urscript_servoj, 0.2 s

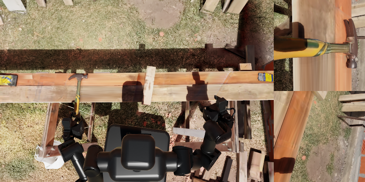R joints 10 -30 -42 -142 19 81 89, 360 -429 200, 75 33 -58, 39 -92 -2, 105. L joints 43 3 45 -145 11 50 -37, 278 434 22, 83 -1 -56, -2 -100 -1, 41. Camera 149 5 1471, 20 0 -98, 0 -100 0
servoj([0.1802, -0.5307, -0.7353, -2.4781, 0.3243, 1.4073, 1.5466]) # right
rq_move(0) # right
servoj([0.7589, 0.0503, 0.7829, -2.5300, 0.1850, 0.8699, -0.6458]) # left
rq_move(155) # left

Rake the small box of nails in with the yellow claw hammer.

servoj([0.7974, 0.0080, 0.7639, -2.5933, 0.3117, 0.9139, -0.4012]) # left
rq_move(255) # left
